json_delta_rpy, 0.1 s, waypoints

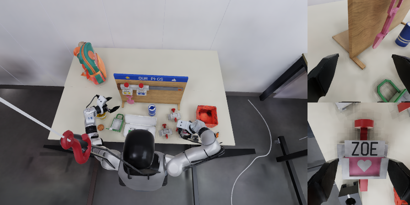R 225 -241 34, 7 25 -97, 96 -27 0, 69. L 376 220 105, 63 -70 -35, -72 -69 9, 81. Camera -107 -45 1069, 46 1 -89, 4 -100 1

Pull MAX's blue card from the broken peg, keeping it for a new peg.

{"right": {"position": {"x": -0.9, "y": -1.7, "z": 5.6}, "rotation": {"roll": 0.0, "pitch": 0.2, "yaw": -0.5}, "grip": 0.86}, "left": {"position": {"x": -4.8, "y": -7.6, "z": 8.7}, "grip": 0.89}}
